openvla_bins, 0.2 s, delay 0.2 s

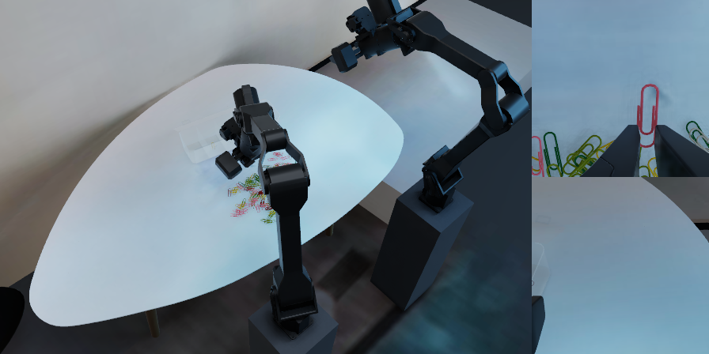R 202 -315 1313, -50 -1 87, 75 -50 43, 86. L -42 -45 1356, -9 35 93, 76 -58 29, 5. Camera 1077, 0 -63 -77

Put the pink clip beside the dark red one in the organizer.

128 128 128 128 128 128 255 129 104 140 145 127 135 1
